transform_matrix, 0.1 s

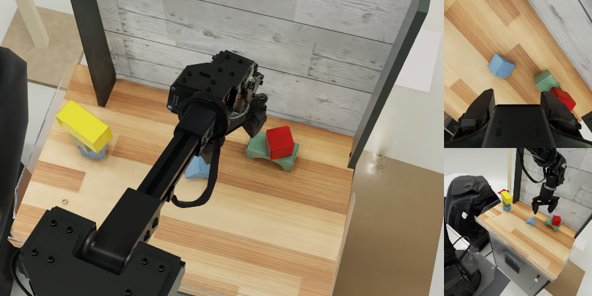R 328 -51 88, 0 2 -100, 75 -67 -1, 55. Camera 6 -120 846, 38 9 -92, 23 -97 0
matrix: 0.667 0.745 0.000 0.328 0.745 -0.667 0.018 -0.051 0.013 -0.012 -1.000 0.088; gripper: 0.055

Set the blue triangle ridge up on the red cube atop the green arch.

matrix: 0.538 0.843 0.009 0.326 0.843 -0.538 0.007 -0.043 0.011 0.004 -1.000 0.086; gripper: 0.056
